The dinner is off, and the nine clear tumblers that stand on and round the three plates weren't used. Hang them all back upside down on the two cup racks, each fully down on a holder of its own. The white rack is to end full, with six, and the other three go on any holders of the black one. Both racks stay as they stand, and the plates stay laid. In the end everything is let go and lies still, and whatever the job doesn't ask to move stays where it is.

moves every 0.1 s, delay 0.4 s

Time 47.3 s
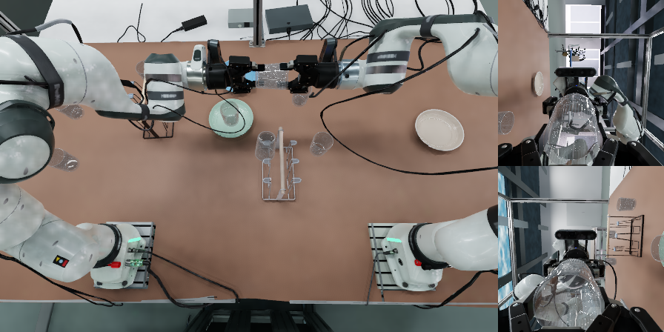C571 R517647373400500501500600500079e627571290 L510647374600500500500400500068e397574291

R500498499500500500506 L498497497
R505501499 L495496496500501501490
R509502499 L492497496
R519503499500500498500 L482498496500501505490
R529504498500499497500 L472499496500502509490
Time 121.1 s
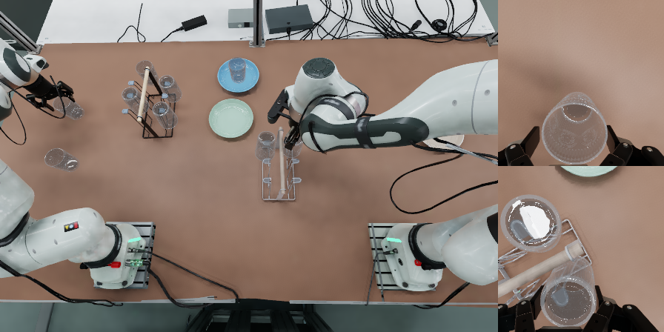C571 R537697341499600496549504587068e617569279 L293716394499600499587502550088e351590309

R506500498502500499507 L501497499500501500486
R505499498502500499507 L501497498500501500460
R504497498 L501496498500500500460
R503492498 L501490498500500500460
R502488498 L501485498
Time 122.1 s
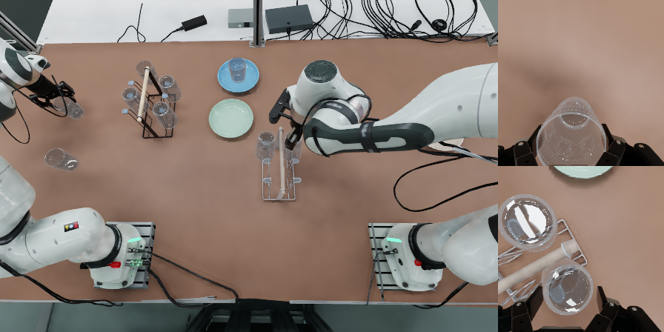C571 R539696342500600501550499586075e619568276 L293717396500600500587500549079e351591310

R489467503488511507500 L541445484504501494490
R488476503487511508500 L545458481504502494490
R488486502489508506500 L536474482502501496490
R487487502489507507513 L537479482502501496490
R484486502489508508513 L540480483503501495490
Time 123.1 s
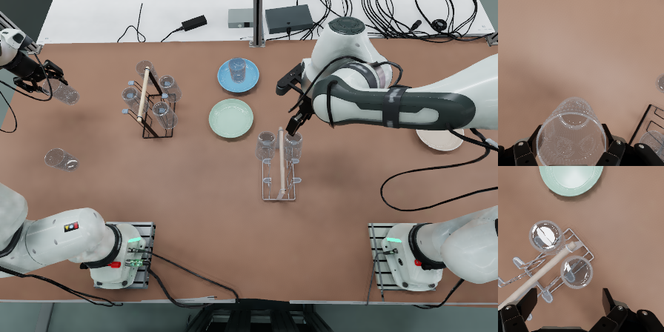C571 R537675343489599490567515573088e624565271 L311687394512599506588487546079e358575295

R480487506489508509500 L540482482503501495490
R478487507489508509500 L541482481504501494490
R476488508489508510500 L542482481504502493490
R473487509488509511500 L546482480505502492490
R476490509490507510500 L538485481504501494490
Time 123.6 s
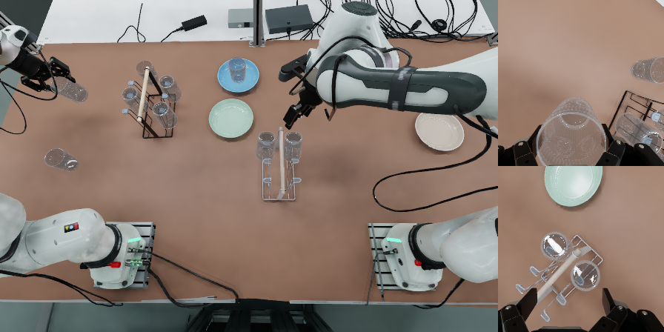C571 R534670345479597485573526563088e624565271 L325681391520598509588478543079e362570287

R475490511490507510500 L540484481504501494490
R473489511489508511500 L543484480504502493490
R470488513489509513500 L547482480504502492490
R474490512491507511500 L539485482504502494490
R473491514491507511500 L539485481504502493490
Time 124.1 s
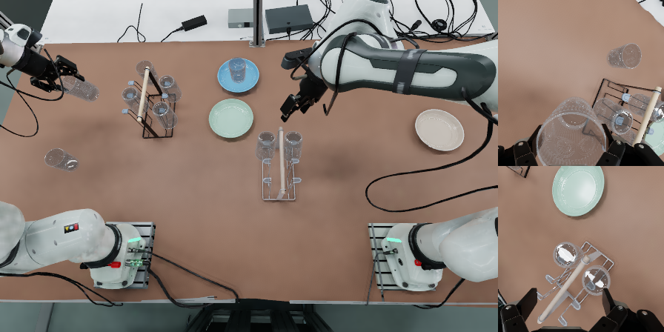C571 R530665347468593481577537553088e625565272 L339675388530595513586467539079e366566280

R471490515491507513500 L541484481504502492490
R467489517491508514500 L546483480504502490490
R471492517493506512500 L537486482504501492490
R471492518493506513500 L539486481504502492490
R469491518493507514500 L541485481504502491490
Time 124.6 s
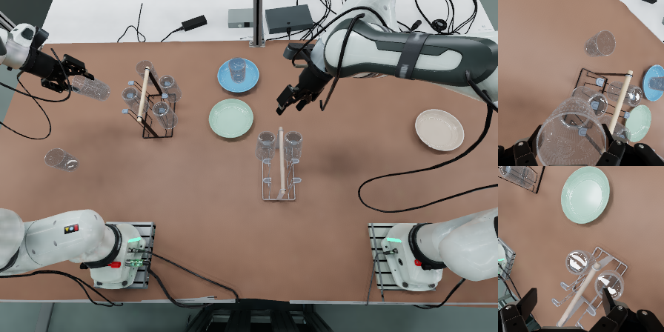C571 R525661349456587478577549540088e624565274 L355670385541590516583456533079e369564273

R467489519493508516500 L545484480504503490490
R471491517495505514500 L537486482503502492490
R470492518496504514500 L538486481504502491490
R468491518496505515500 L540485481504502490490
R465490519495506517500 L545485480504502488490
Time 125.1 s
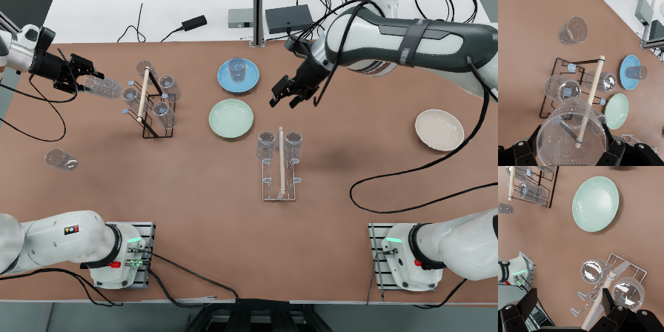C571 R519658352445581478575559529088e624566276 L368666382552583518579445528079e371562268

R469492517496504515500 L536488482503502491490
R468492518497504515500 L538488482503502490490
R466491519497504516500 L540487482503502489490
R463490519497505518500 L545486481503503487490
R468492517497504515500 L536489483502502490490
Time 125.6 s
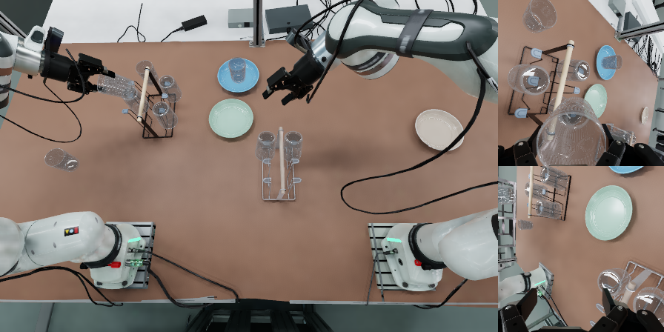C571 R513656355434572481570569519088e623567277 L382660379564574518571433521079e373561263

R467493518498504515500 L537490483502502490490
R465491519498505517500 L539489483502503488490
R461490520498505519500 L545488482503503486490
R468493518499504515500 L534492483502502490490
R467493518499504516500 L535493484501502489490
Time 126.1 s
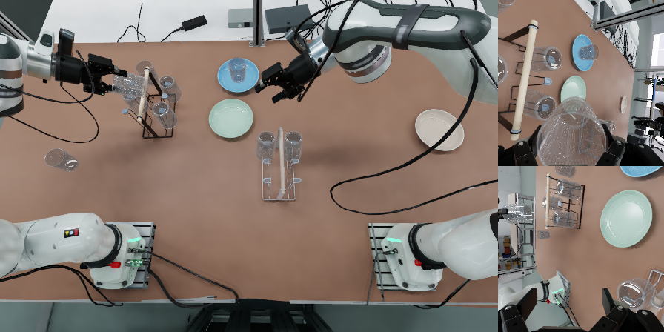C571 R506653358423562484561578511088e622568280 L397656376576563517561422514079e374561261

R463492519499505517500 L538492484501503487490
R460490519499505519500 L543490484501504485490
R457492520499505520500 L547493485501505484490
R456492520499506521500 L549496487500505484490
R457493521500506521500 L545500489499505484490
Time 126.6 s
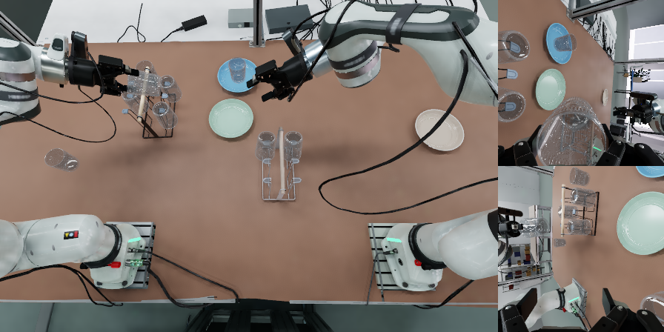C571 R497651360413549488548587505088e620570283 L412651373587547515547412507079e375561261

R456494521500506521500 L545503491498506484490
R457494521500506521500 L543504492498506484490
R459494520500505520500 L540505494498505485490
R467495519500504516500 L529506496498504489490
R471494518501503515500 L525505498497504491490
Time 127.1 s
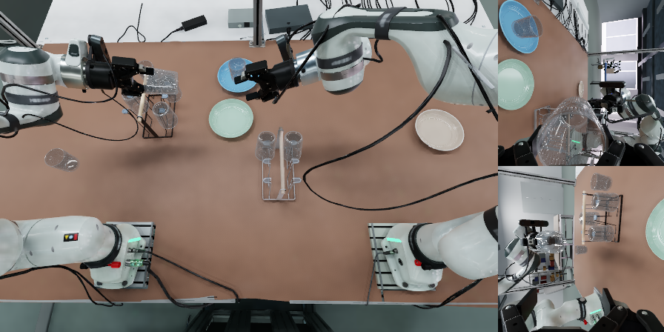C571 R486649361406532493532595501088e617573288 L428646370595529510529404500079e375561263

R474492518501503515500 L521504499497503492490
R475491517501503514500 L520502499497503493490
R476493516501503513500 L519504498497503494490
R478494516501503512500 L517505498497503495490
R480494516501503512500 L515505498497502495490
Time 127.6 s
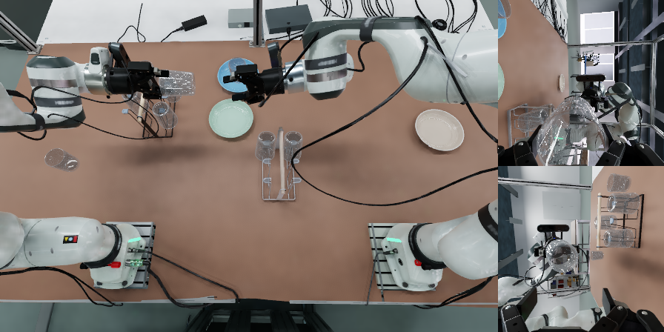C571 R477649363402518496518598499088e614577294 L440646368599512504512401498079e376563272

R483494516501503510500 L511505498497502497490
R484494516501503510500 L510505498497502497490
R484494515501503510500 L511505498497502497490
R483494515501503510500 L512505498496502496490
R484495515501503509500 L511506498496502497490
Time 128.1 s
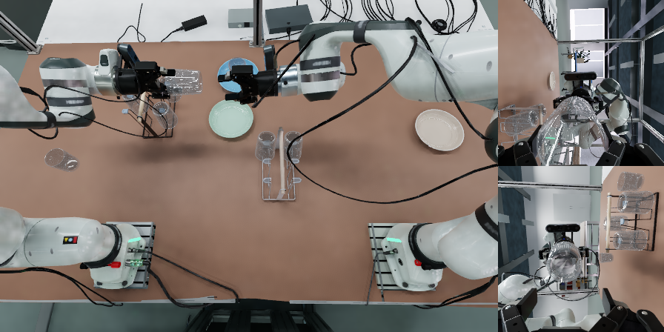C571 R472648363401510497510600499088e612580297 L446645368600504501504400497079e376565277

R486496515501503508500 L509507497496501499490
R487496515501503507500 L506507498497501500490
R489495514501503507500 L505506497497501500490
R489495514501503507500 L504505497497501500490
R489495514501503507500 L504505497497501500490
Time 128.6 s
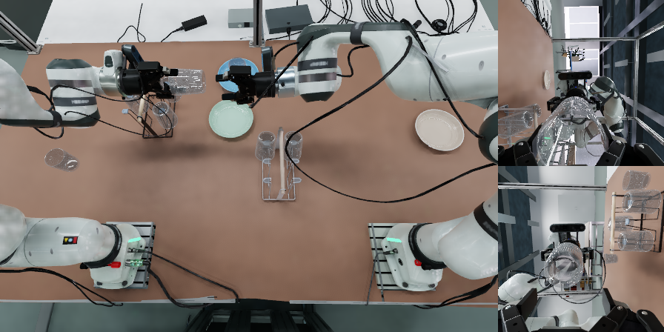C571 R470648363400506498506600499088e611582298 L448645368600500500500400497079e377565279

R491498512501502505500 L504505497497501500490
R493500509501501504500 L503504498497500500490
R496500506 L501502499
R498499502
hold
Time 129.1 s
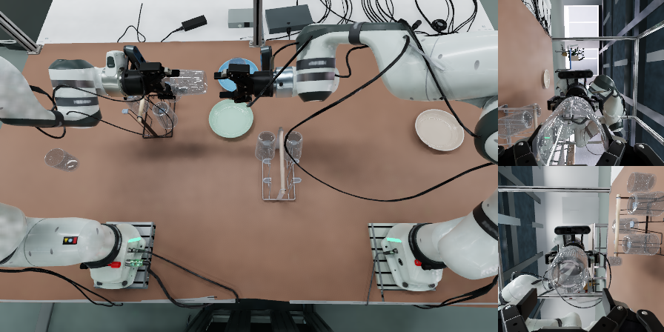C571 R469647365400503500503600499088e611583300 L449646368600500499500400498079e377566280

R502498498 L498499500
R502498497 L498499500
R503499498 L498499500
R503499498 L498499500
R503499498
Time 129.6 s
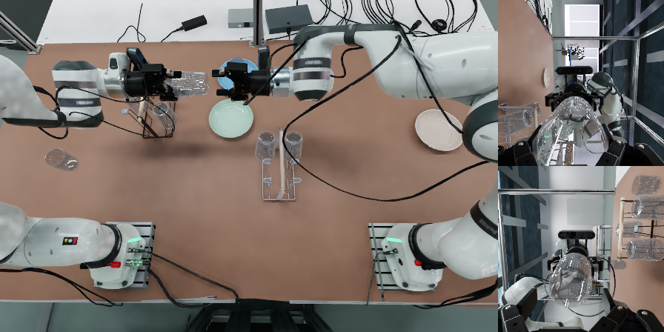C571 R467647368400499500499600500088e609586302 L450647367600500499500400499079e377566281

R503499498
R503499498
R503500498 L500499498
R503501498 L500499498
R503503498 L500499498
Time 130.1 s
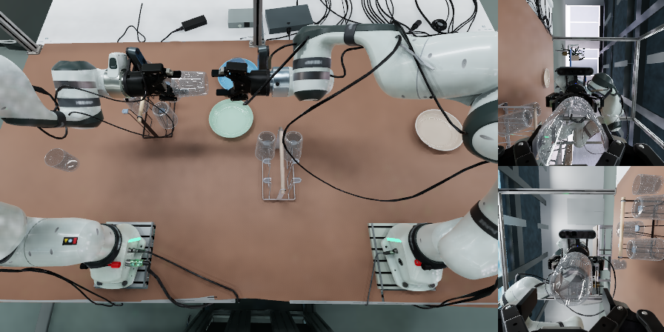C571 R467647367400499500499600500088e609586302 L450647368600500499500400500079e377566281

R503503498 L500499498
R503502499 L500499498
R502501500 L500499498
L500499498
L500499498
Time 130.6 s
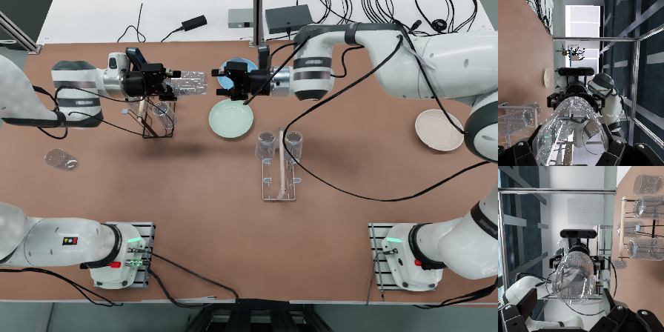C571 R467647367400499500499600500088e610585302 L450647368600500500500400500079e377566281

hold
hold
hold
hold
hold
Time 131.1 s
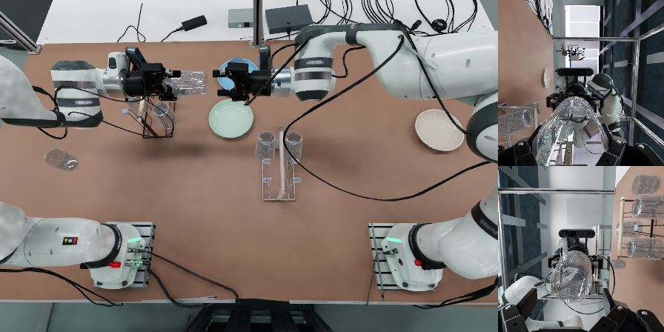C571 R468647367400500500500600500088e610585301 L450647367600500500500400500079e377566281

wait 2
R490500501
R481500501
R471500501
R462500503
R463501505
R467503508
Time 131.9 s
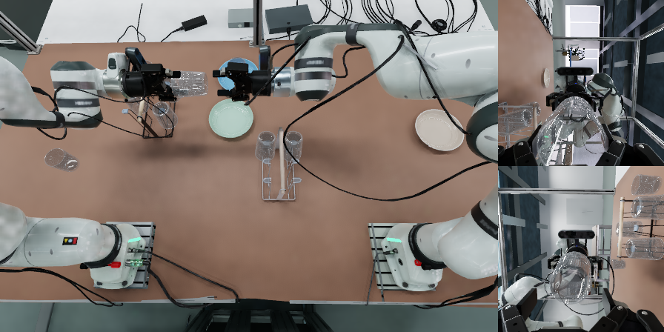C571 R468647367400500500500600500088e609585301 L450646367600500500500400500079e377566280

R477504509
R484504510
R489504510
R491503509
R491503507499500501492
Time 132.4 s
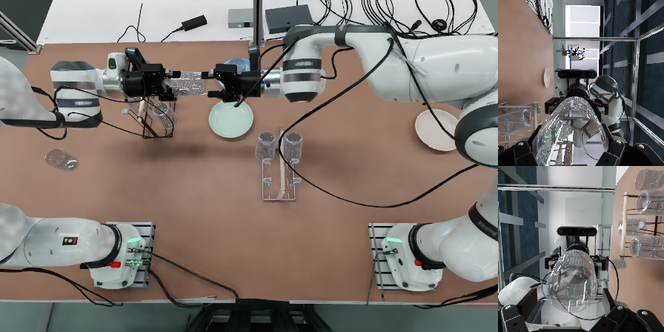C571 R459646365400501500501600501088e606587302 L450647367600500500500400500079e377566280

R491502507499500500492
R492503505499500500484 L501500500
R493503503499500500491 L501499500
R496502501500499500486
R498501500500499500494
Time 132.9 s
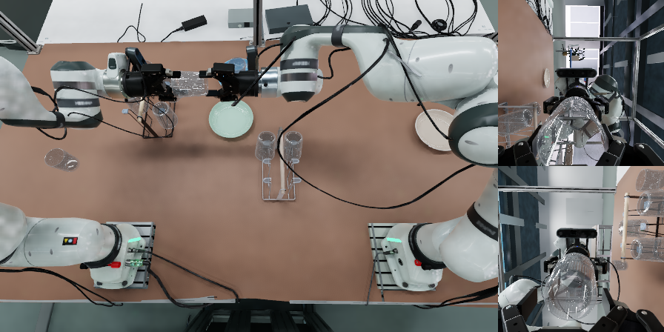C571 R458646366400500501500600500080e604589303 L450647367600500500500400500079e377566280

R501500499500499499479
R502500498500499499482 L500498500
R502499498500500499460 L501498500
R502500498500500499460 L501498500
R502500498500500499460 L501498500500501500514
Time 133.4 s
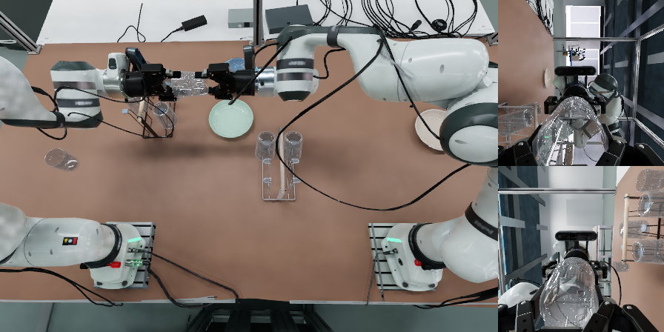C571 R456647368400500501500600499068e603591304 L450647367600500500500400500079e377566280

R502499498 L501498500500501500510
R502499498 L501498500500501500510
R502499498 L501498500500501500507
R505497497 L496500500
R508498497500500499490 L492500500
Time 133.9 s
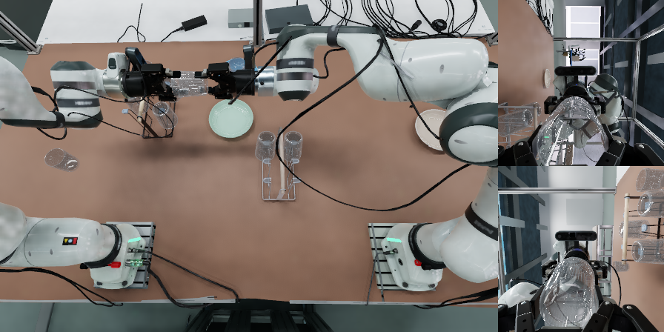C571 R456647368400500501500600499068e603591304 L450647367600500500500400500081e377566280

R517499495500499495490 L484502502500500502500
R526500494500499491490 L475503503500500503500
R537502489500498485490 L470507509500499509500
R545504486500498480490 L467511514501499513500
R549506480501497476490 L475515520501499520500
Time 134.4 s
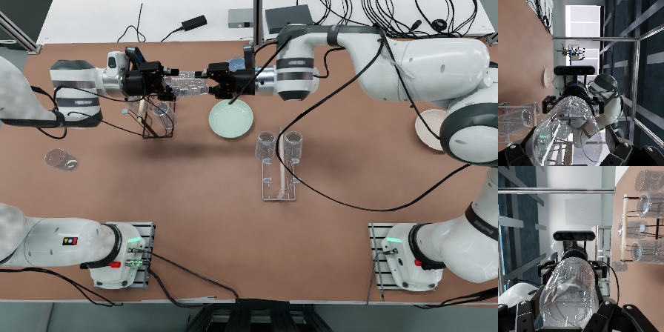C571 R456647368400501501501600499068e604590303 L450646367600500500500400500089e377566280

R548503474501496475490 L484520524501499525500
R545500470501495475490 L496525527502499528500
R543500467501495476490 L506528528502500529500
R542501465501495476490 L513531529503500530500
R542503464502494476490 L516533530503501530500
